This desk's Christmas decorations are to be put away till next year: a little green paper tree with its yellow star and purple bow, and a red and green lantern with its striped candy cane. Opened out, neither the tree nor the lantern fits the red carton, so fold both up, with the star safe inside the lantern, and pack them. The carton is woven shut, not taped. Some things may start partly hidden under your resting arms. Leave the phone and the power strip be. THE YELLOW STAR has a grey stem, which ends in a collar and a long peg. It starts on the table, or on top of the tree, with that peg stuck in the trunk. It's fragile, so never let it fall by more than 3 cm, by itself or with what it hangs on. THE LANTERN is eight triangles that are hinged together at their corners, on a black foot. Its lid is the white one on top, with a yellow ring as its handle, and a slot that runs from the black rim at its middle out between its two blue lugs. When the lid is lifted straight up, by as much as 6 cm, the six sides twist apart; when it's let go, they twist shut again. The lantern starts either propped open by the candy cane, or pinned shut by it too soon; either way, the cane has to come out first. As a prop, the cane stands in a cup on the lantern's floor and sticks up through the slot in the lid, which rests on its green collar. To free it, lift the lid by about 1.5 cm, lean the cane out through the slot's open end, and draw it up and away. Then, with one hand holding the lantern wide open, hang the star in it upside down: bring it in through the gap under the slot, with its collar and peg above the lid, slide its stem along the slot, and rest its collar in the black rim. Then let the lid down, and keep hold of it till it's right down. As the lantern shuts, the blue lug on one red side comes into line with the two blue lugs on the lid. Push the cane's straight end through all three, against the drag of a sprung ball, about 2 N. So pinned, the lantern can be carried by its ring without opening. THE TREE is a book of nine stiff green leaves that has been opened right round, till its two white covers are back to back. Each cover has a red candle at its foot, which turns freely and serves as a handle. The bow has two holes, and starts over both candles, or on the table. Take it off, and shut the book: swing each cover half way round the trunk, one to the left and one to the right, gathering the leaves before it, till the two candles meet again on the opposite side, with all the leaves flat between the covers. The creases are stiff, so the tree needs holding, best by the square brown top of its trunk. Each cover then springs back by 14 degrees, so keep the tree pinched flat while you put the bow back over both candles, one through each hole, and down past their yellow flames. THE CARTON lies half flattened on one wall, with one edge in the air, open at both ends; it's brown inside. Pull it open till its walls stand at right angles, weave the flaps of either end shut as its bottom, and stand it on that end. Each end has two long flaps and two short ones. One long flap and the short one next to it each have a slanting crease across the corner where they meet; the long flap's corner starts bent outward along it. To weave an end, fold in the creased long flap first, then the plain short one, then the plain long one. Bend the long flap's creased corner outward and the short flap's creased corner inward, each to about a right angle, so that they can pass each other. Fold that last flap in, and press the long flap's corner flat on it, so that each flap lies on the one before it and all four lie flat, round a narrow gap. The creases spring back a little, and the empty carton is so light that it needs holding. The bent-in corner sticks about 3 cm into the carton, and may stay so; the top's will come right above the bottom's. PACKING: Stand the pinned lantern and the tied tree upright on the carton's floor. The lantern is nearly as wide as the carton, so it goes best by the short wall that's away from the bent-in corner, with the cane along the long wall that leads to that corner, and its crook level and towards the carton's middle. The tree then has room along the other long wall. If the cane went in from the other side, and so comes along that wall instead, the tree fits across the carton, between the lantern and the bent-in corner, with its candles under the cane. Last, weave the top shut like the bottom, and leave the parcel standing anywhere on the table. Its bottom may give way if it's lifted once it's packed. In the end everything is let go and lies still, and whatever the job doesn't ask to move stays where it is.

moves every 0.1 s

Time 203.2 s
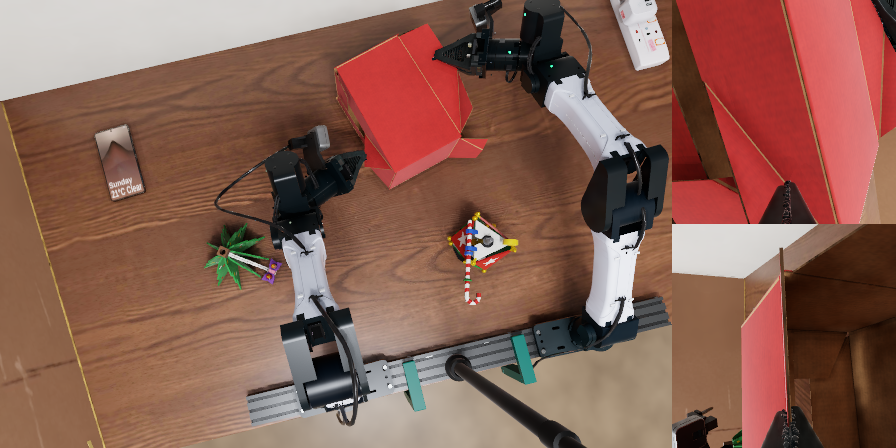C582 R548719364406530513532593516003 L514725314570534563546411497000

L503490502
L502490502
L502490502
L502490502
L502490502
L502490502
